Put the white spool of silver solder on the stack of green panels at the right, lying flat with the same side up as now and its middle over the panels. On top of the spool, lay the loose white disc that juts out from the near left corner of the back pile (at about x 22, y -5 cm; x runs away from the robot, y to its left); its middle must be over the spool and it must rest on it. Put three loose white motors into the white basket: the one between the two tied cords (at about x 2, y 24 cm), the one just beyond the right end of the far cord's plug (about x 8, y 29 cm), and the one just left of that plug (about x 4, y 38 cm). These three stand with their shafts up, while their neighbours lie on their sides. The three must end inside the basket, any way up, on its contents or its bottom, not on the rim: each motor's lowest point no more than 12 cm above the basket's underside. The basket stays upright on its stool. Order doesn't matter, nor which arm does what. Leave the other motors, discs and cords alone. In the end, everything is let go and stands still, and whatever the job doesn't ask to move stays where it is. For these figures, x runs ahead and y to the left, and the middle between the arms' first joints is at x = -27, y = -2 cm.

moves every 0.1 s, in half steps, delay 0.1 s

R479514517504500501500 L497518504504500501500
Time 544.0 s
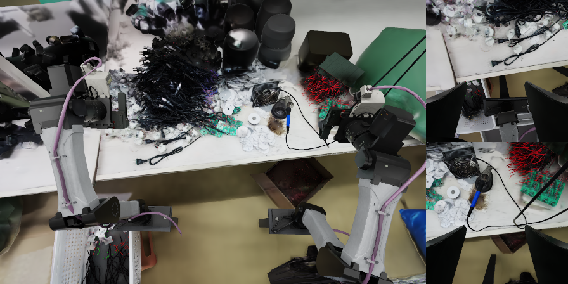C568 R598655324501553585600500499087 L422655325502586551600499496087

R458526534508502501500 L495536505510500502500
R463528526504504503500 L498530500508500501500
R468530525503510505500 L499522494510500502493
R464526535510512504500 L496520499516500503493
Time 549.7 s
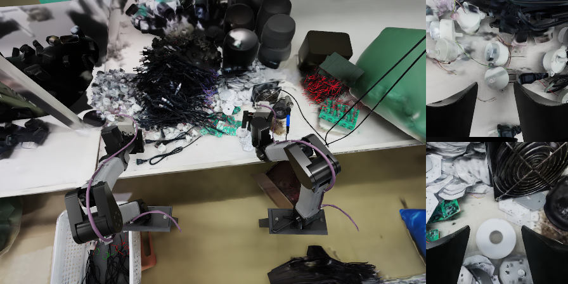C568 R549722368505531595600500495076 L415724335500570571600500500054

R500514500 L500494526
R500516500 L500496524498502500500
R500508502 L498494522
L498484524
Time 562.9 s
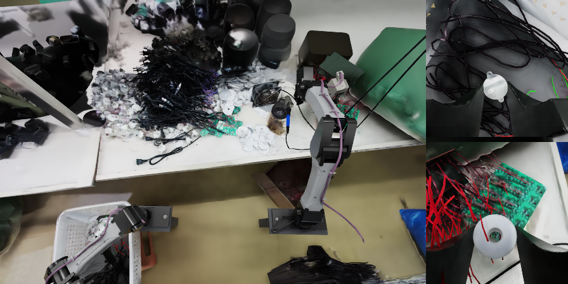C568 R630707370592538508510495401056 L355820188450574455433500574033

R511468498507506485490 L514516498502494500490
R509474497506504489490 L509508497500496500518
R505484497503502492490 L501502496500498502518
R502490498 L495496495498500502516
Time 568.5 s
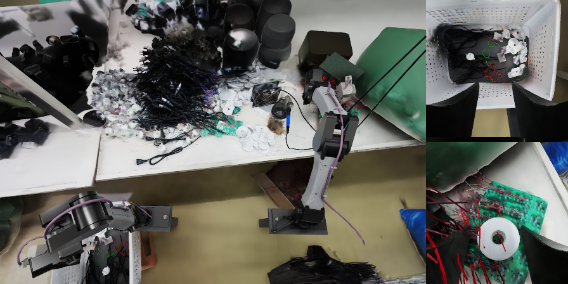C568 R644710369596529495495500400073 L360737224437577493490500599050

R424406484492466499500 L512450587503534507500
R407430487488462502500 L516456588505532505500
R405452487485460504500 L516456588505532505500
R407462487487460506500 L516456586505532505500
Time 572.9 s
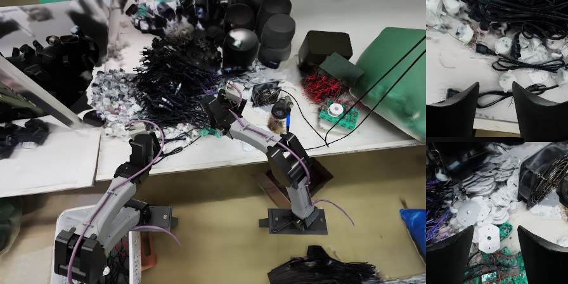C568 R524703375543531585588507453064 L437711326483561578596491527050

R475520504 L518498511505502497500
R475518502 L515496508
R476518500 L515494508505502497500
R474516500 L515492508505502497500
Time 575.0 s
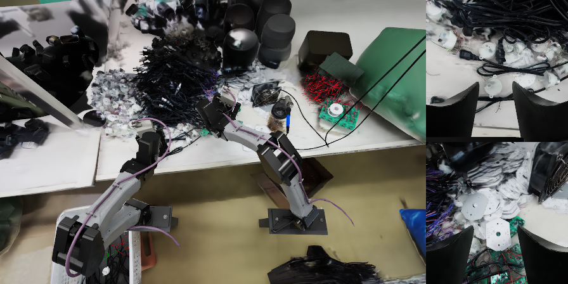C568 R520710376542530586588509454064 L443711330487559580597489524050

hold
R493514491496492501493 L500518498493502503500
R489528480490486500493 L502534498487502504500
R490546474487484496494 L503546496483502505500
R494554473485482493500 L502546498483502505500
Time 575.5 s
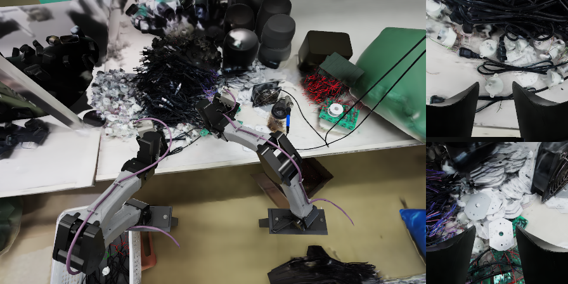C568 R518711376540530587589511455058 L443713329486562578597491524050

R497538479487486496500 L504530501489502504500
R503538484487488494500 L504524503489502502500
R504536488489492494500 L503520505491502503500
R506540489489492492500 L504522503491502503500
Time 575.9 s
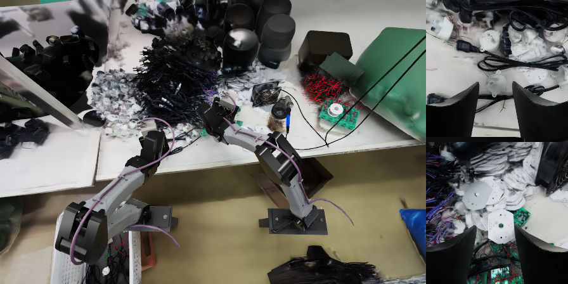C568 R517714375537532587590510458056 L443718329485567573597496524050

R508540487487494492500 L502520500491502503500
R510546487487494492500 L502520500493502503500
R510548489487494492500 L504520503493502503500
R512548490487494492500 L502522500491502503500
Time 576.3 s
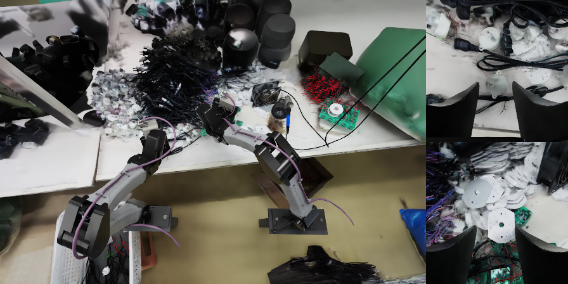C568 R517716375536532588591510459056 L443721329484569570597498525050

R511546492489496492500 L504520503493502503500
R512540490489496492500 L503512505
R512534490489494492500 L504508503
R512528490491496494500 L503504505
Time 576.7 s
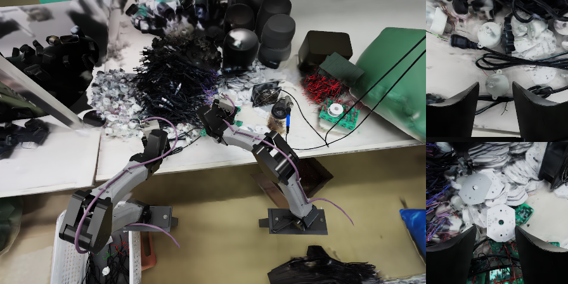C568 R517719375536533587591509459056 L443723328483571568597500524050

R510526489491494492500 L503504505
R510526489491494492500 L501504504
R512528488489496492500 L502504502
R509520491491496494500 L502504502
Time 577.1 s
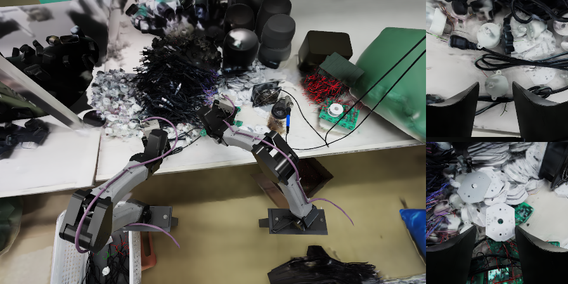C568 R517720374536533587591508460056 L443723329483571568597500524050

R505512495494496497500
R501508496
hold
R502504498
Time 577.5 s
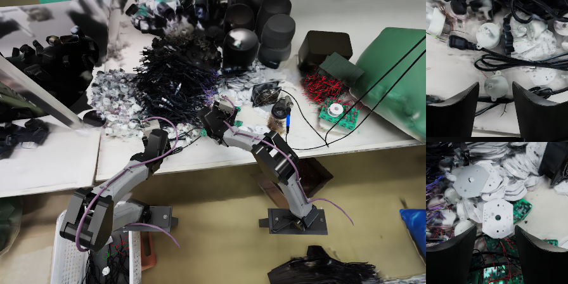C568 R517722373535535587592505461056 L443724329483571568597500524050

R502504498
hold
hold
hold
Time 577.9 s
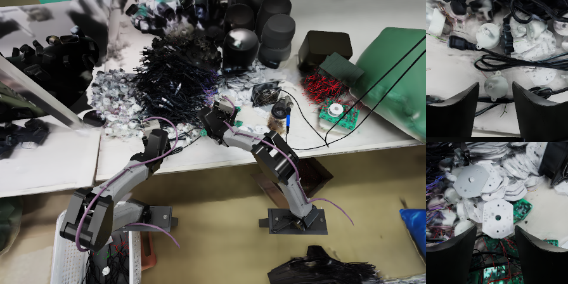C568 R517722373535534587592506461056 L443724329483571568597500524050

hold
hold
hold
hold
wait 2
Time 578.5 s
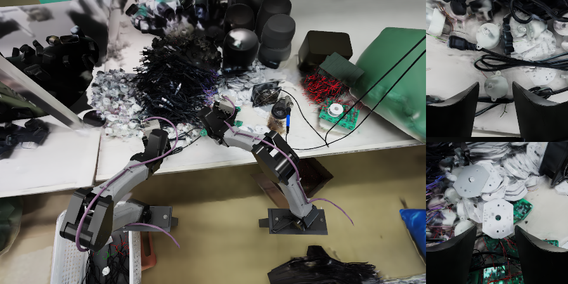C568 R517722373534535587592506461056 L443724329483571568597500524050

R504502499
R506504499
R507504497
R507504497
R506502499
R506502499
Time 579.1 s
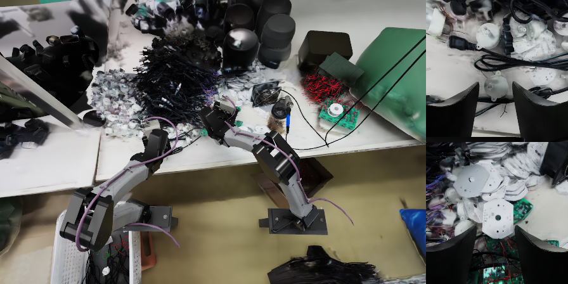C568 R517722373534535587592507462056 L443724329483571568597500524050

R506502499
R506502499499502496460 L500500500500500500460
R506502499499502496460 L500500500500500500460
R504500501500502498460 L500500500500500500468
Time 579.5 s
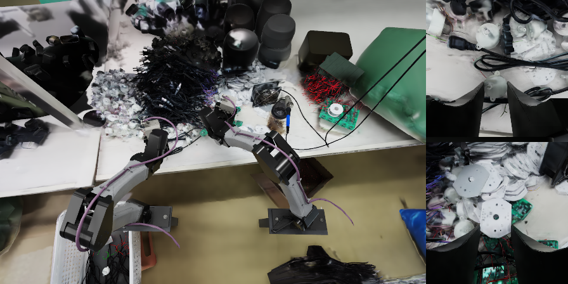C568 R518722373534535587592506462044 L443724329483571568597500524033

R502500500500502500460 L500500500500500500469
R502500500500502500460 L500500500500500500469
R502484502504502503490 L500484500505500497490
R502470502505502505490 L500468500511498494490
R502444502509502508490 L500442502524498490490
